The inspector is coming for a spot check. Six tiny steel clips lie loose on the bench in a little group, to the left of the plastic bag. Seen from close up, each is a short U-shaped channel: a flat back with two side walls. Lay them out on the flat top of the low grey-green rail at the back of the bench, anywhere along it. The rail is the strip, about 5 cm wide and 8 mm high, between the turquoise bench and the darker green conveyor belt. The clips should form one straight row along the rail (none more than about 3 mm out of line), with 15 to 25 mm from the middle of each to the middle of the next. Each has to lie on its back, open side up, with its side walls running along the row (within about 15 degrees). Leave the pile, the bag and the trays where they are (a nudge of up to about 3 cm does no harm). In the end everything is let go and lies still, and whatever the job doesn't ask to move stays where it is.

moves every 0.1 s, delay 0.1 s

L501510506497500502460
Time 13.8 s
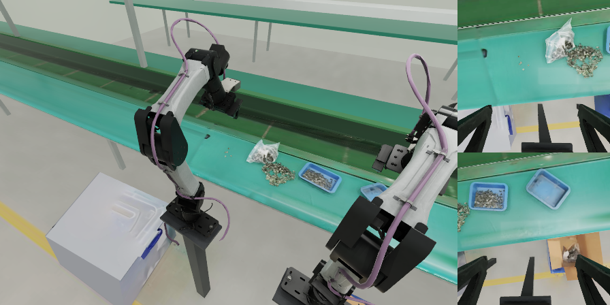C541 R612612353526588540583502444090 L496612427525588541584501446090

L501520512494500504460
L502539523489500507460
L502553531486500509464
L502560536486500510473
L501561538487501510490
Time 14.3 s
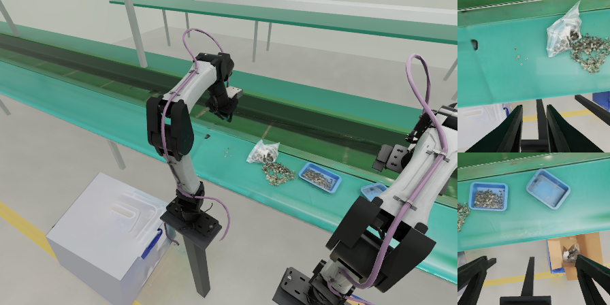C541 R612612353526588540583502444090 L497624433519594527584498446020

L501560536489501509500
L500561535490501509500
L499562532490501509500
L499564530491501508500
L498562526492501507500
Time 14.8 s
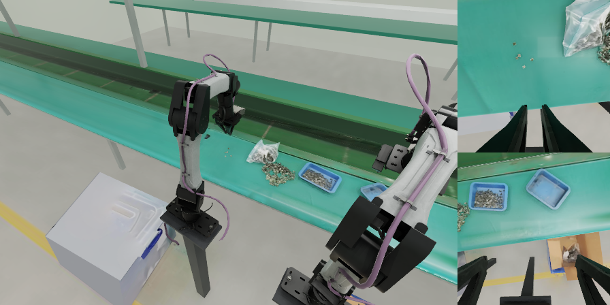C541 R612612353526588540583502444090 L498650445508599508584498446015

L498558524494501506500
L497549518496501505500
L497543514497500504500
L497530509
L496523505
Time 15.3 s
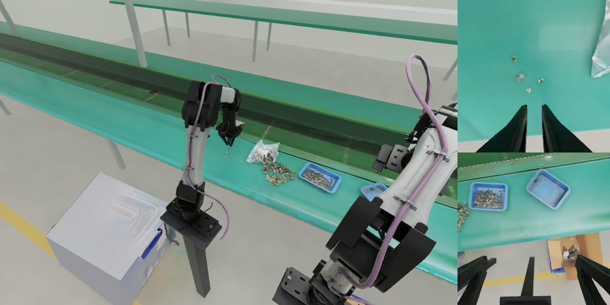C541 R612612353526588540583502444090 L499671453502600500584498445015

L495514502
L495510500
L494507499
L494507497497500502500
L494507496497500502500
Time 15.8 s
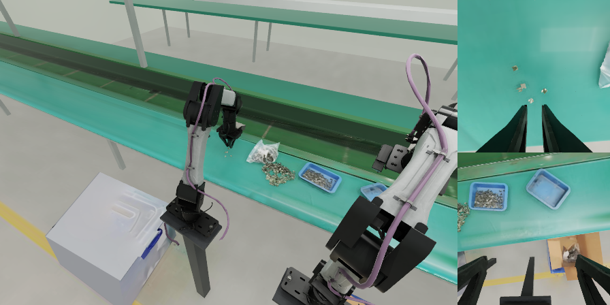C541 R612612353526588540583502444090 L499674454502600501584499445015

L494507496497500502500
L495506496497500502500
L496504497
L498502498
hold
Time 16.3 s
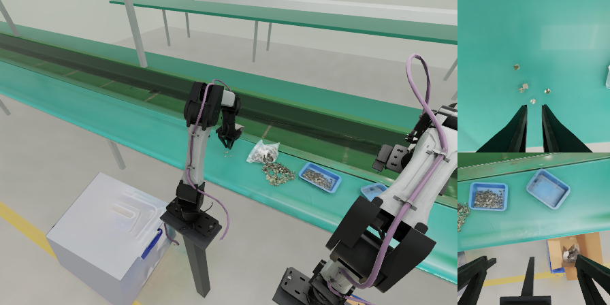C541 R612612353526588540583502444090 L498676454501600500584499445015

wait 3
L498500496500490500500
L495502494500480500500
L493503491500467500500
L493500493502458500500
L495498497505456499500
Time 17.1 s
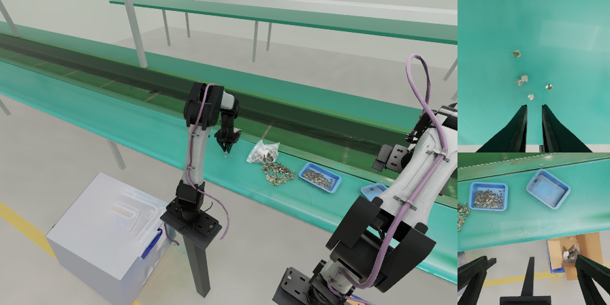C541 R612612353526588540583502444090 L496680450499600494592499460015

L496496500506457499500
L499494505507469498500
L502494509507480498500
L504493510507489498500
L504491509506494498500
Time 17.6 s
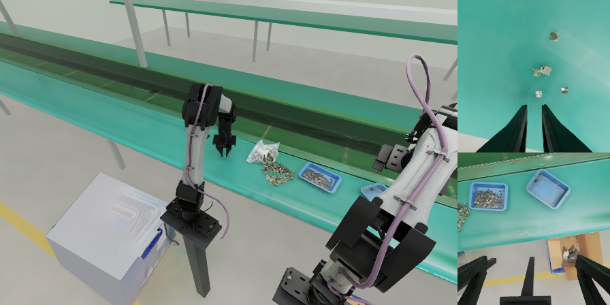C541 R612612353526588540583502444090 L493683447499600494600501497015

L503491507506496498500
L503490506505497498500
L503490506505497498500
L503488507505497498500
L503490506505498498500
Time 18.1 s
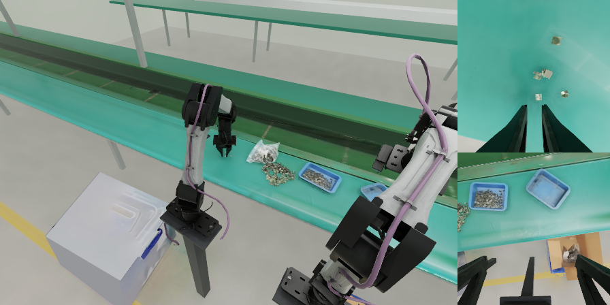C541 R612612353526588540583502444090 L494683448499600496600501500015

L503493504503499499500
L502497502
hold
hold
hold
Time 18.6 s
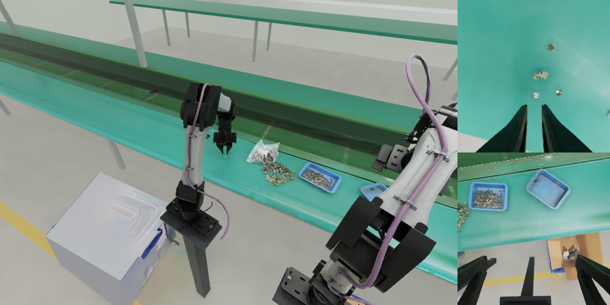C541 R612612353526588540583502444090 L494680449500600500600500502015

L502506499
L503510499499499500500
L503513499
L502516498
L502516496
L502518496
L501519496
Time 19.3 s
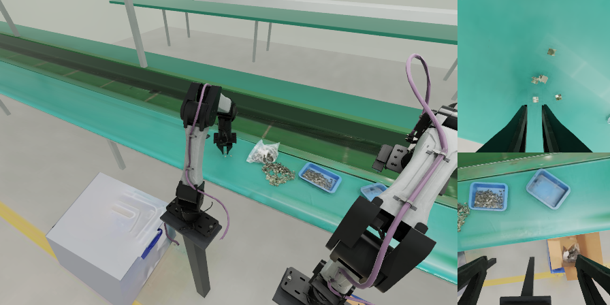C541 R612612353526588540583502444090 L494681450501600501600499504015

L501520495
L501517495
L501514496
L501512496
L501511495
